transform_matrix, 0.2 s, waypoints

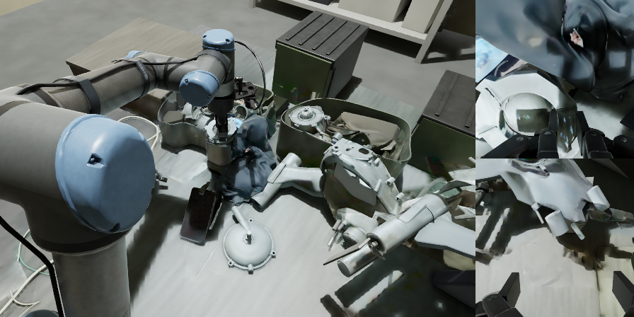R 379 -386 412, 47 2 -88, 4 -100 0, 88. L 638 436 158, 0 0 -100, -71 -70 0, 19. Camera 136 0 822, 52 39 -76, 60 -80 1
right matrix: 0.884 0.039 0.466 0.379 0.033 -0.999 0.021 -0.386 0.467 -0.003 -0.884 0.412; gripper: 0.088
left matrix: 0.705 -0.709 -0.005 0.638 -0.709 -0.705 0.000 0.436 -0.003 0.004 -1.000 0.158; gripper: 0.019

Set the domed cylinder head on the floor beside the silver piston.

left matrix: 0.704 -0.710 0.000 0.639 -0.710 -0.704 0.001 0.436 -0.001 0.000 -1.000 0.177; gripper: 0.000
